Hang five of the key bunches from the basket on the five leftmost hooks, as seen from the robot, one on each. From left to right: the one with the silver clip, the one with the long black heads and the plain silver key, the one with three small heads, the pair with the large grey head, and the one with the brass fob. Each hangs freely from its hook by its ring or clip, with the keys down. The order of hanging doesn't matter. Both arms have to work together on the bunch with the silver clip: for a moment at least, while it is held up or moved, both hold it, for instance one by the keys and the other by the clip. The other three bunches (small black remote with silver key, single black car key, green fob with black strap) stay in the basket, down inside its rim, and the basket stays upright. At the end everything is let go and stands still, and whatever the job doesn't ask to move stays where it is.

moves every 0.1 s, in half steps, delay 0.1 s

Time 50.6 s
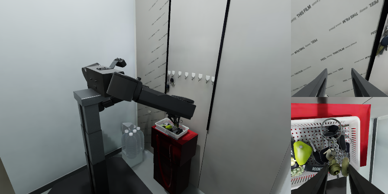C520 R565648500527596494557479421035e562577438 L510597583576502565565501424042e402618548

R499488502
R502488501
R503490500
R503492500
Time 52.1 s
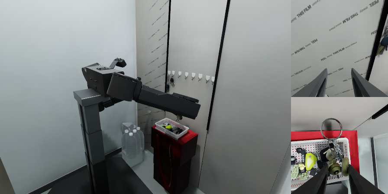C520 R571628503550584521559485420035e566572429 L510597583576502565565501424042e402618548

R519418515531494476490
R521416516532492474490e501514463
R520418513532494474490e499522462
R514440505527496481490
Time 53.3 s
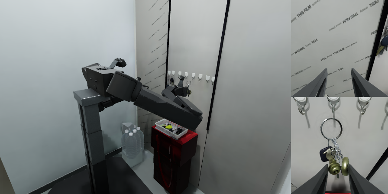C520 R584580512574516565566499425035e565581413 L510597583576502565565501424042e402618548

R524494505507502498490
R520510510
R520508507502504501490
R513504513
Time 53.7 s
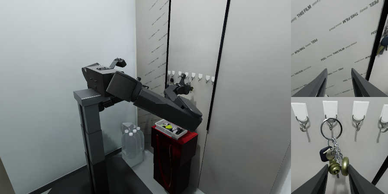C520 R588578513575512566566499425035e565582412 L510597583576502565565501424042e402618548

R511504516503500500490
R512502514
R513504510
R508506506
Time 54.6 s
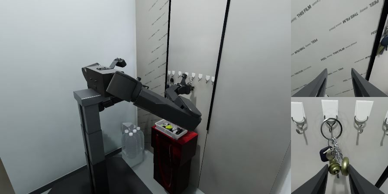C520 R590578516574511566566499425035e564582414 L510597583576502565565501424042e402618548

hold
R500504500
hold
hold
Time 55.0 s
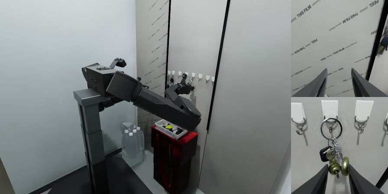C520 R590579516575511566566500425035e564583414 L510597583576502565565501424042e402618548

hold
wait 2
R504502508
R506504515
R506508515
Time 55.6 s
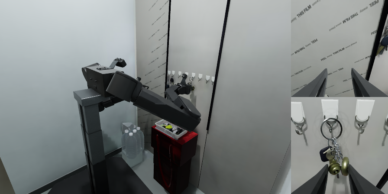C520 R590579518574511566566500425035e564583415 L510597583576502565565501424042e402618548

R509508512
R510508510
R511506506
R509506505
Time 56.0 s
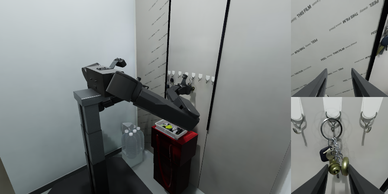C520 R592581520574511566566500425035e563584417 L510597583576502565565501424042e402618548

R510504507
R506504505
hold
hold
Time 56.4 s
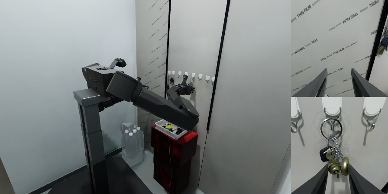C520 R593582521575511566566500425035e563585417 L510597583576502565565501424042e402618548

hold
R503504500
R503510500
R504514498
R503516500
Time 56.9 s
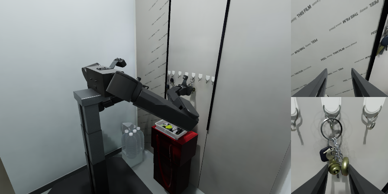C520 R593583521575511566566500425035e563585417 L510597583576502565565501424042e402618548

R503506500502502501514
R500502500502500501513
R498498503500498500511
hold
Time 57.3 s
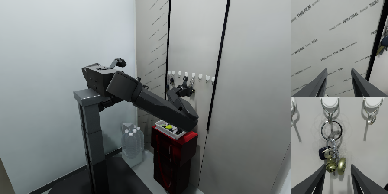C520 R594584521575510566566500425045e562586417 L510597583576502565565501424042e402618548

hold
hold
hold
R476498479
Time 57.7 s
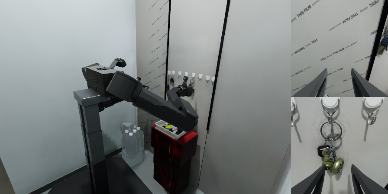C520 R594584521575510566566500425046e562586416 L510597583576502565565501424042e402618548

R456494459
R454490472
R453502469496494502500
R449512458490498507500
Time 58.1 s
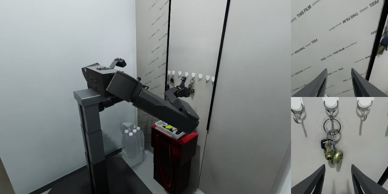C520 R588584515575512565565501424046e563586414 L510597583576502565565501424042e402618548

R453510466492496504500
R469524484487492510500e501498483
R481548485477494520500
R490556480475498523500
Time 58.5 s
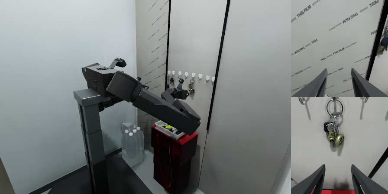C520 R581592510571529564567500426046e563585411 L510597583576502565565501424042e402618548

R491552483475496523500
R488550486475496523496
R497544485474498521500
R499542484475496519500
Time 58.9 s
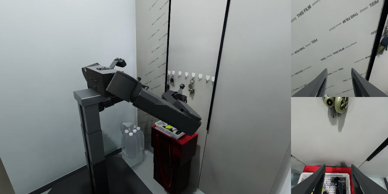C520 R577606507560555558570500428042e563585409 L510597583576502565565501424042e402618548

R503548482474498521500e504492495
R506550479473500522500e501494498
R505552484475500523500
R504550485476500522495
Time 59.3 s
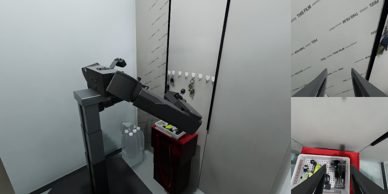C520 R575619504546576547572499431042e564584410 L510597583576502565565501424042e402618548

R504550485476500522495
R501548488475498523500
R500550493473498522500
R499548494474498521500
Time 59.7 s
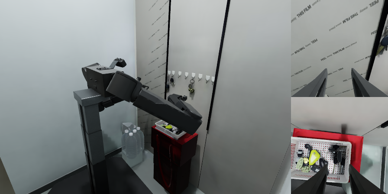C520 R573632500529591531573500432037e564584411 L510597583576502565565501424042e402618548

R500550493474498521500
R505550494479500517495
R511544499484500511495
R506536499487500510500
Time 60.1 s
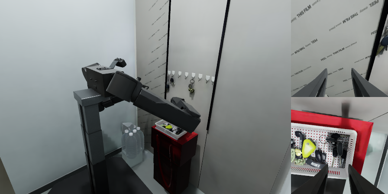C520 R572642498516597519575501433033e564584415 L510597583576502565565501424042e402618548

R504526498491500505500
R506520502
R503520502
R500522503e500494513
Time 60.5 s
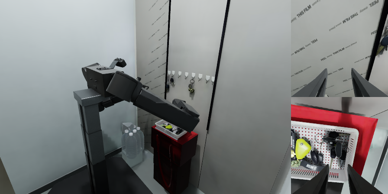C520 R573647498513598514575500433032e563585417 L510597583576502565565501424042e402618548

R497522500e500494513
R503516500
R505506506
R502508507
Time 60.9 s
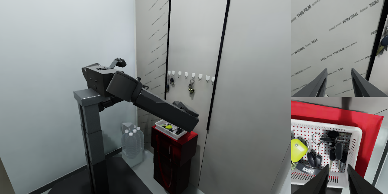C520 R573652498512598513575500433032e563585419 L510597583576502565565501424042e402618548

R501510506
R500508503
R497504500
hold
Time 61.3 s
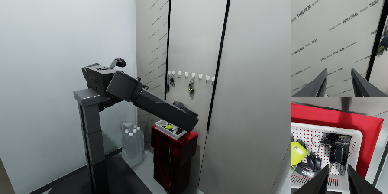C520 R574652499512598514575500433032e563585419 L510597583576502565565501424042e402618548

hold
hold
hold
hold
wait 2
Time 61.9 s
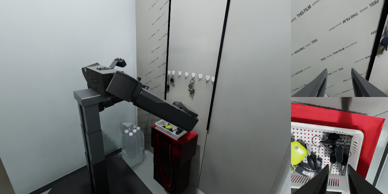C520 R573653499512598514575500434032e563586420 L510597583576502565565501424042e402618548

hold
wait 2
R503514502499496502500
R506532505499492502500
R510536500
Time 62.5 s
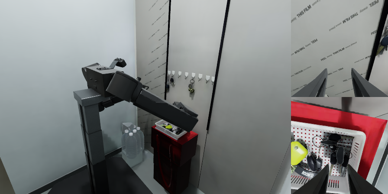C520 R573655500511598515578500437032e562586420 L510597583576502565565501424042e402618548

R508534496497498500500
R507522500
R507516500
R504514501
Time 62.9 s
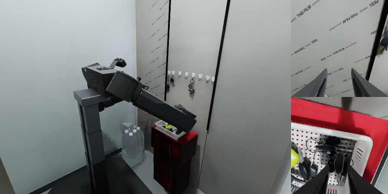C520 R574661500511598514579500438032e561588422 L510597583576502565565501424042e402618548

R504516498
R503516500
R503514500
R503506500
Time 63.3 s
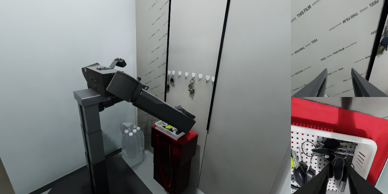C520 R575664501511598514578499438032e560589423 L510597583576502565565501424042e402618548

hold
R501498498500502500468
R501498498500502500468
R504500495500502500481
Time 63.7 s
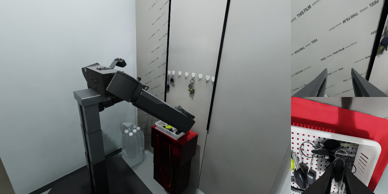C520 R575664501511598514579500438020e560590423 L510597583576502565565501424042e402618548

R504500495500500500481
R504500495500500500481
R507494498
R506488502
R508476506
R509462512
R507440513
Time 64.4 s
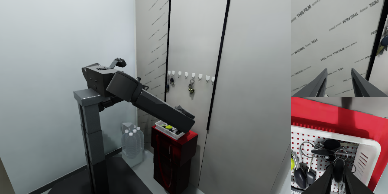C520 R575664500511599512578499437020e561589424 L510597583576502565565501424042e402618548

R511420516
R511408519507498498490
R515410509
R516438502
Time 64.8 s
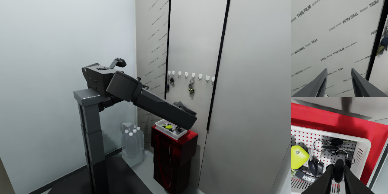C520 R574652502510599512578499438020e562585424 L510597583576502565565501424042e402618548

R512462504
R509478502
R509480502
R510480500
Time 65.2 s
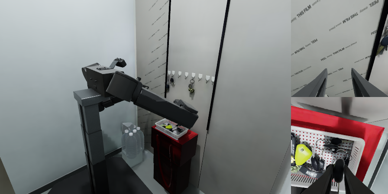C520 R574650503511599513579499438019e563583423 L510597583576502565565501424042e402618548

R510480500
R510480503
R509484505
R505488504
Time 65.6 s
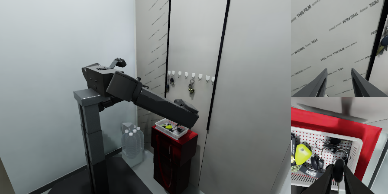C520 R575648503511598514578500438019e564582422 L510597583576502565565501424042e402618548

R500496500
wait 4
R500462510511502489490
R499426522521504479490
R493402532528500474490
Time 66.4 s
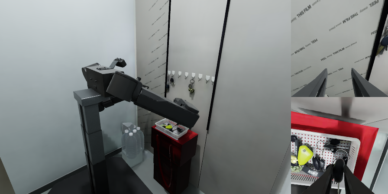C520 R576643504518597519576499435019e564581421 L510597583576502565565501424042e402618548

R488400539531498473490
R486404535528498474490
R487408530527500475490
R490404533528500474490
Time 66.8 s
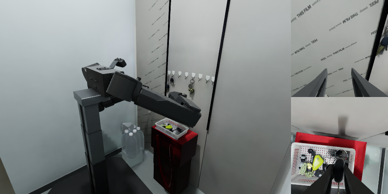C520 R575624510536586536574498433019e565578420 L510597583576502565565501424042e402618548

R490404533528500474490
R487404533528500474490e497500513
R486404535528500474490e497502518
R476414537530500478490
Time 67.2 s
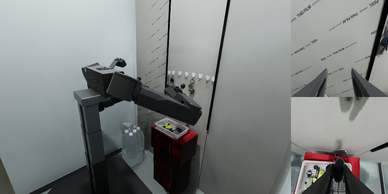C520 R577604514553568550570497429019e566576421 L510597583576502565565501424042e402618548

R476414537527498475490
R478410539527498475490
R484406538526500472490
R478414539525500474490
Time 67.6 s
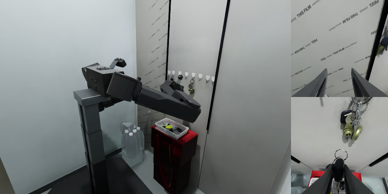C520 R576586520566547559567499426019e566575425 L510597583576502565565501424042e402618548

R479414537525500474490
R479414537525500474490
R480412535525500474490e488504541
R490452533515498484490e487520530
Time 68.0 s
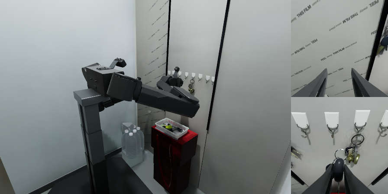C520 R573567526574519565566499425019e565572431 L510597583576502565565501424042e402618548

R503496525507500498490
R513530515
R513528515499502502490
R509516517
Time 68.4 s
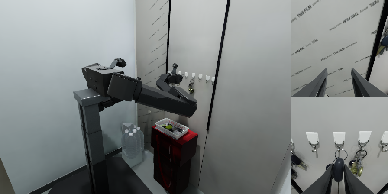C520 R575564529574514566566500425019e564574434 L510597583576502566566501424043e402618548

R507522518499502502490
R505520516
R500518513
R497516508
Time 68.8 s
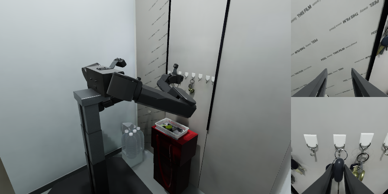C520 R577565530575513565566500425019e563576435 L510597583576502566566501424043e402618548

R497516508
R497516508e492516504
R496512505
hold
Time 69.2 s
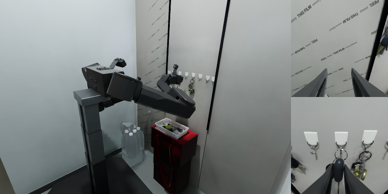C520 R576567531574515565566500425019e563577436 L510597583576502566566501424043e402618548

R500494500
R500496500
R500496500
hold
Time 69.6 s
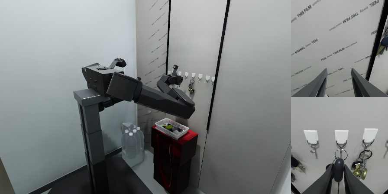C520 R576567531574514565566500425019e563578436 L510597583576502566566501424043e402618548

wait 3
R508506506
R515512514
R519522515
R519522512
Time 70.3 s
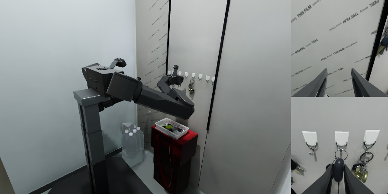C520 R578568533575513565566499425019e562579436 L510597583576502566566501424043e402618548

R515518509
R512512507
R508512509
R510514507
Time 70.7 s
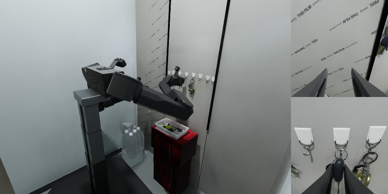C520 R581570535575513565566499425019e561581437 L510597583576502566566501424043e402618548

R510514507
R510514507
R505510506
R502508504
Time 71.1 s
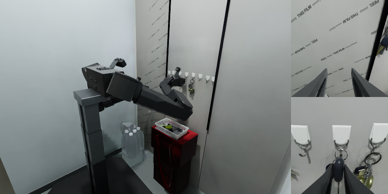C520 R582572536575513565566499425019e561582437 L510597583576502566566501424043e402618548

R503504500
hold
hold
hold
hold
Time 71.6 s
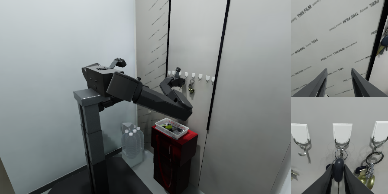C520 R582572536575514565566500425019e560582437 L510597583576502566566501424043e402618548

hold
hold
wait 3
R500502500
R500506500
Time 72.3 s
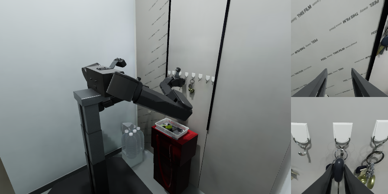C520 R582572537574514565566500425019e560582437 L510597583576502566566501424043e402618548

R503510500
R503508500
R503504500502500501514
R501500498503500500513
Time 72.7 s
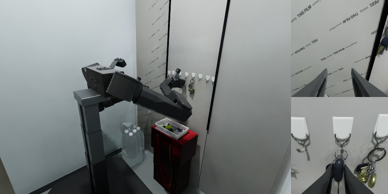C520 R582574537574514566566500425019e560584437 L510597583576502566566501424043e402618548

R501498498500500500511
hold
R500494500
R500494500
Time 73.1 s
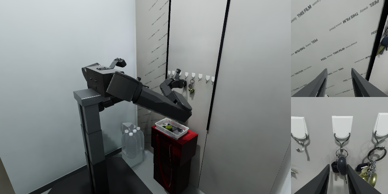C520 R582575537574514566566501425030e560584436 L510597583576502566566501424043e402618548

R500494500
R477490480
R455486460
R456482471502496494500
R452496473495488496500
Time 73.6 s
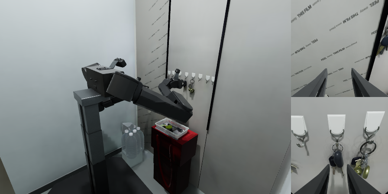C520 R578574532575515565566501424030e561583434 L510597583576502566566501424043e402618548

R449506458488486496500
R464500465494488495500
R483514482488482496500e506502456
R494536488478474499500
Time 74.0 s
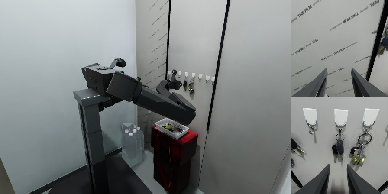C520 R571576528568519571573493432030e563582426 L510597583575502566566501425043e402618548

R507550475475476503500
R514544473476478499500
R507538481478476499500
R507540480477476500500
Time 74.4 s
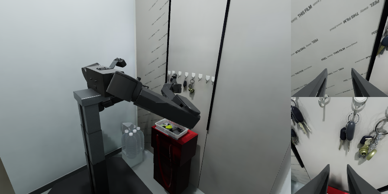C520 R571588525552534578586483451030e565581416 L510597583575502566566501425043e402618548

R513540480476478499500
R516540479474478498500
R522538481475478496500
R522540481475478496500
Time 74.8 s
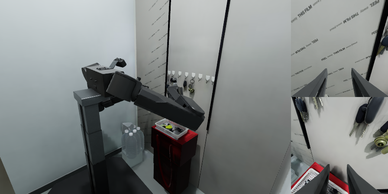C520 R570597522535548580594476474030e566577408 L510597583575502566566501425043e402618548

R522544481474478498500
R523544483474478498500e506476489
R526542482472478496500e505476494
R526542482474480498500
